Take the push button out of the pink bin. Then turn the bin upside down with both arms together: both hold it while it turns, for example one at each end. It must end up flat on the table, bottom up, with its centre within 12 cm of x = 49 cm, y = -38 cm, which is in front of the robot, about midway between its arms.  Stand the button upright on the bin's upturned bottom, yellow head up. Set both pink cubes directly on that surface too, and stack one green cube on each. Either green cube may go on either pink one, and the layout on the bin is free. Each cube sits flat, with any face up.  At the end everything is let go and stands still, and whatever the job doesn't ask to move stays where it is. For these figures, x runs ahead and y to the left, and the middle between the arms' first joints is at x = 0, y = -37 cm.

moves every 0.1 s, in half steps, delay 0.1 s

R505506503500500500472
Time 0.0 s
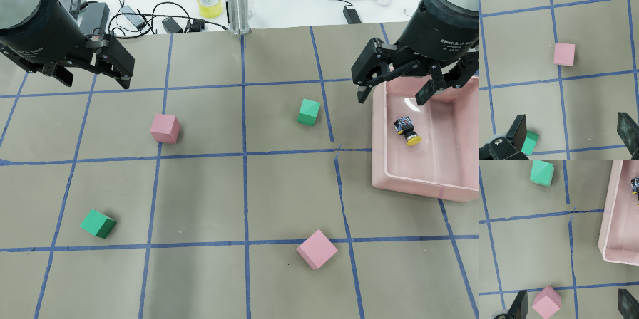C566 R552594320496600496600504494088 L438585327498598522600503494088

R512512505500498500472
R546544524502494499472
R577576540502490499490
R623618562503484497487
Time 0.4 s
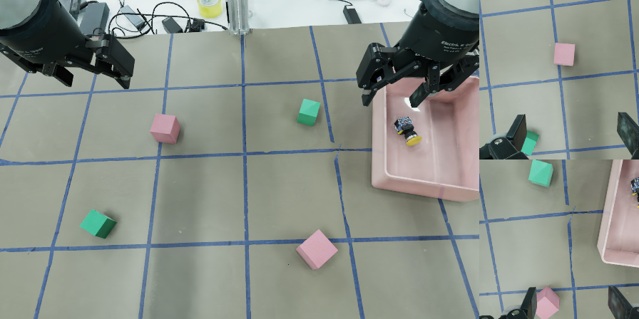C566 R554596321496600496600504495066 L438585327498598522600503494088

R659654579503478497500
R686678593505474496500
R702694601505472496500
R705702601505472496500
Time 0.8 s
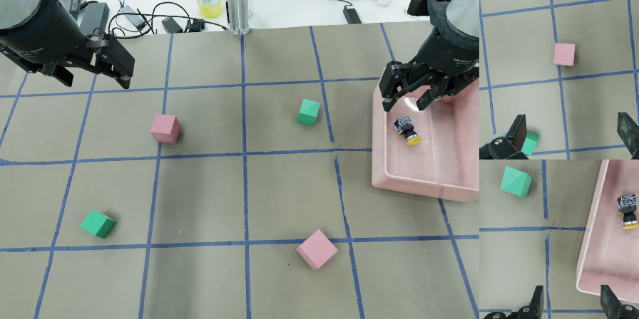C566 R568610328497600497600503502060 L438585327498598522600503494088

R703706599505474496500
R674704582505478496500
R646702567503482497500
R599676545503486497500
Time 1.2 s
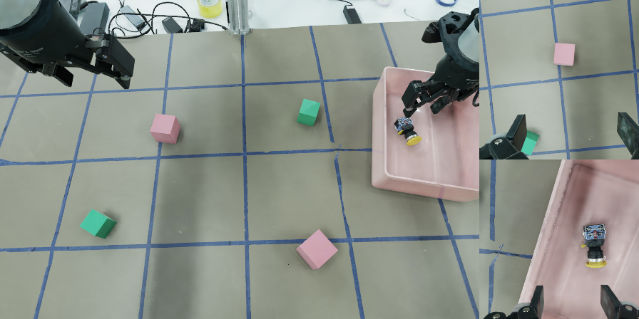C566 R594637342499600499599501515060 L438585327498598522600503494088

R564650528502492499500
R536606515
R518570506
R510540502
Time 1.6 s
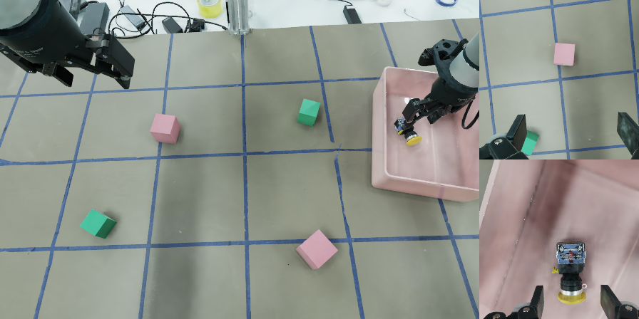C566 R603656346500600500598500519060 L438585327498598522600503494088

R506520501
R504510499
R503504500
hold
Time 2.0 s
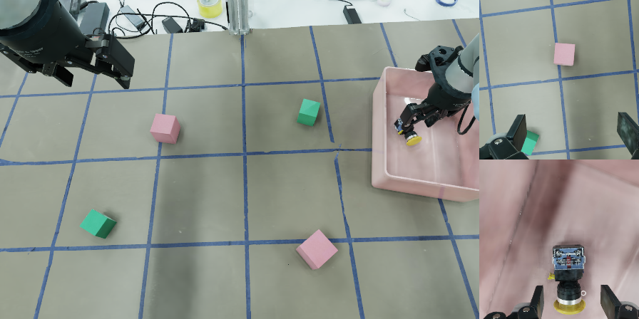C566 R604659347500600500598500519060 L438585327498598522600503494088

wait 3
R496502511
R492506522500496500500
R488526533
R485544541
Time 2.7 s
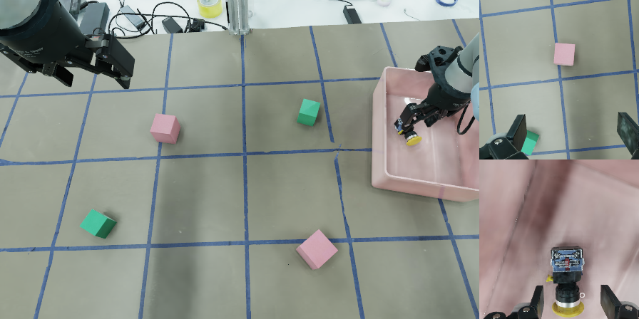C566 R604660348500600500598500519060 L438585327498598522600503494088

R488554533
R492556525
R494544515500498500460
R496532508500498500460
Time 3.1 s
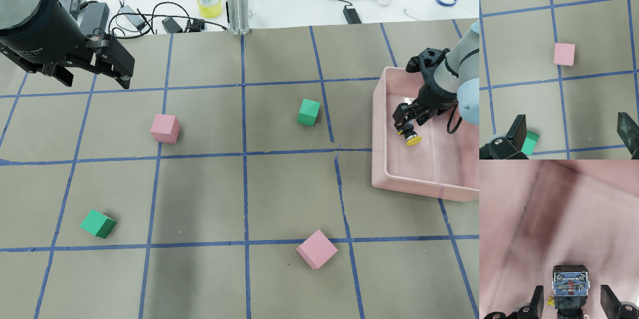C566 R603666351500600500598500521060 L438585327498598522600503494088

R497518505500498500460
R497510503
R497504503500498500460
R497502503500500500467
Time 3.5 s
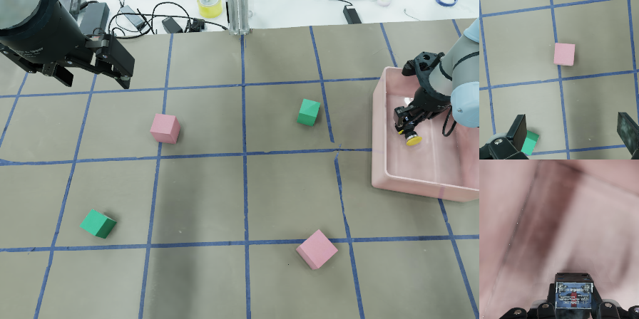C566 R603669352500600500598500521034 L438585327498598522600503494088

R497502500500500500467
R497502500500500500467
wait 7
R497496500
R497490500
R497456500
R497424500
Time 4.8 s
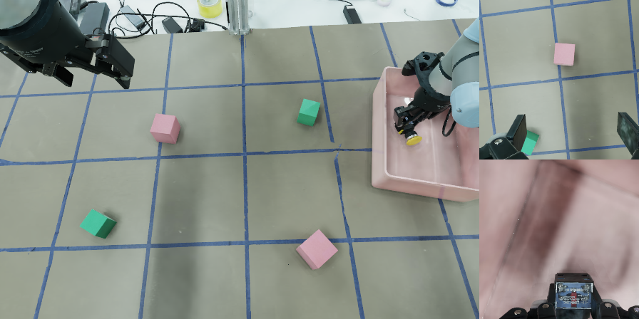C566 R603669352500600500598500521034 L438585327498598522600503494088

R494378508
R487342513
R462322542500504500490
R439310568500506500490
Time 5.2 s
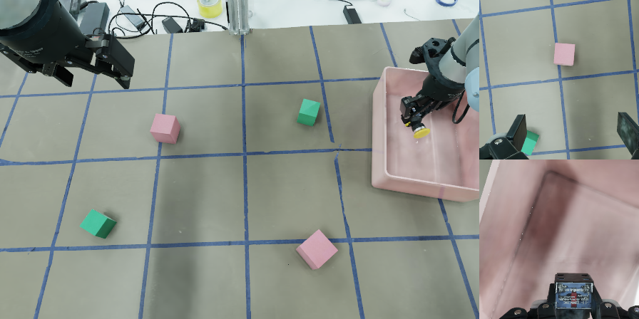C566 R602657353500600499598500521034 L438585327498598522600503494088

R407332605500510500490
R383356635502514499490
R364420656502516499490
R351478669500518500490
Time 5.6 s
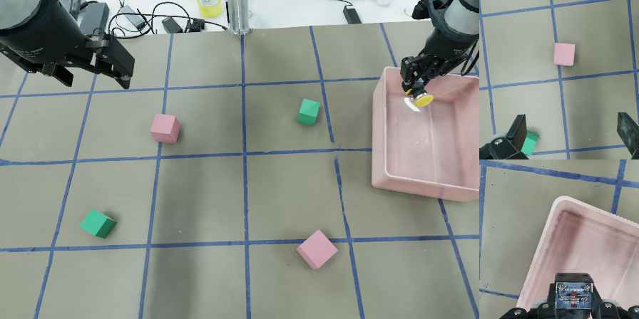C566 R593636364500600500598500518034 L438585327498598522600503494088

R345550677500518500490
R342606679500518500490
R347652673500518500490
R353680665500516500490
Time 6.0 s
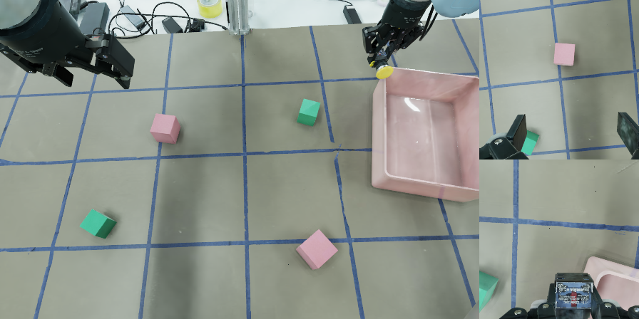C566 R576639385500600500599500510034 L438585327498598522600503494088

R379678633500514500490
R403670606500510500490
R435630569500506500490
R459596541
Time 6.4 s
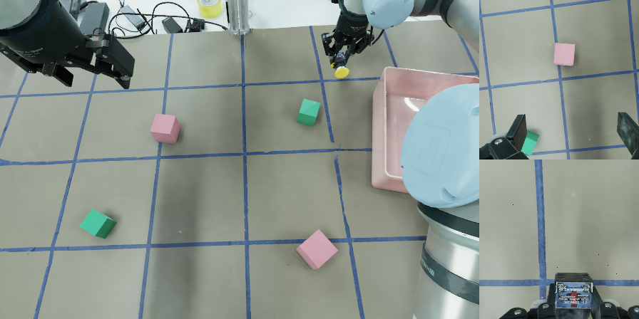C566 R561660403500600499600500504034 L438585327498598522600503494088

R477558522
R488532510
R491516505
R494506502
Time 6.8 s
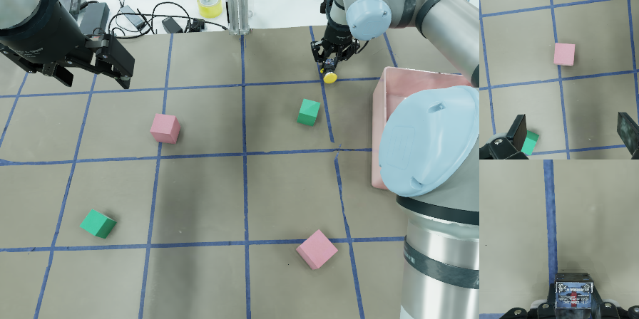C566 R558669406500600499600500503033 L438585327498598522600503494088

R496502501
hold
hold
hold
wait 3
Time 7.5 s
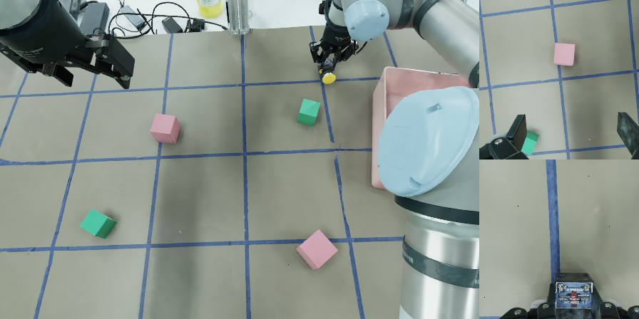C566 R557669406500600500600500503033 L438585327498598522600503494088

hold
R500502500500500500527
R500504500500500500527
R500502500500500500527
R500502500500500500527
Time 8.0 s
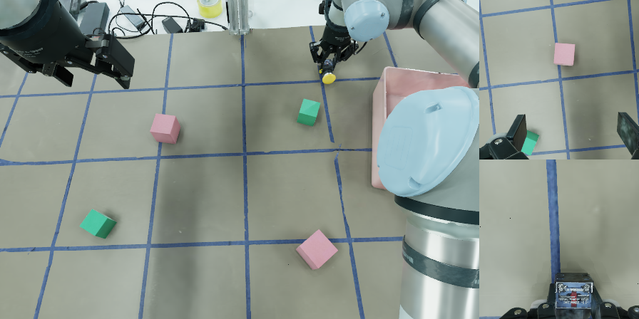C566 R557669406500600500600500503037 L438585327498598522600503494088

R502484496500502500520
R503466495
R516422472500504500500
R528380449500508500500
